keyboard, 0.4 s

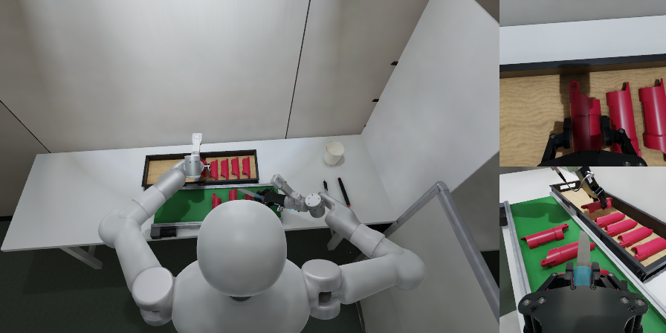R 47 1118 575, -82 43 38, 43 1 90, 23. L -219 1176 762, -2 84 54, 100 -2 7, 38. Camera 1237, 1 84 55, 100 -1 0

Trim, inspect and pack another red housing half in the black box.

R> x23 L> d1 f14 x38
